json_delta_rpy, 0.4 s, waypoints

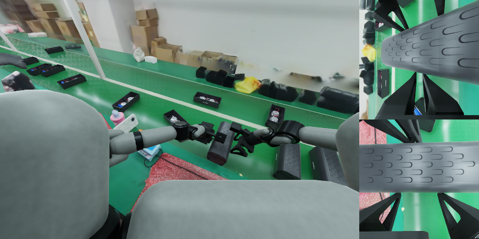R 406 -223 116, 24 44 -87, 87 -49 -1, 84. L 454 -119 125, 25 -64 -73, -73 37 -58, 13. Base. Camera 64 61 648, 70 -1 -71, 0 -100 1

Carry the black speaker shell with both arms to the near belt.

{"right": {"position": {"x": 3.9, "y": -44.9, "z": -1.4}, "rotation": {"roll": 0.3, "pitch": -0.6, "yaw": -0.1}}, "left": {"position": {"x": 4.2, "y": -44.6, "z": -4.9}, "rotation": {"roll": 0.3, "pitch": -0.3, "yaw": 0.3}, "grip": 0.15}, "base": {"forward": 0.1, "left": 0.1, "turn_left": 0.1}}
